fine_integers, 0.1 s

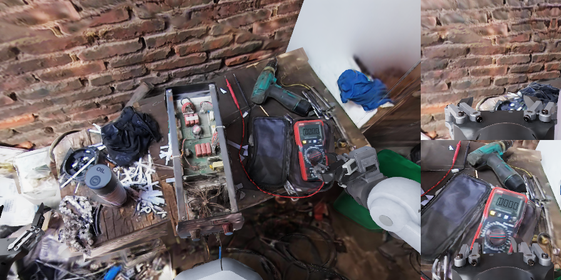R 343 -422 68, 62 -12 -77, 5 -98 19, 47. L 425 340 158, 94 -23 -24, -24 -97 -1, 90. Camera 171 -37 772, 41 -13 -90, -31 -95 0
34319,-42232,6829,28073,1676,9789,4726,42466,34045,15772,23507,-3017,18362,8980

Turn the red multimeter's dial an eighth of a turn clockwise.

34623,-42287,6305,28093,1668,9755,4660,42466,34045,15773,23507,-3017,18362,8980
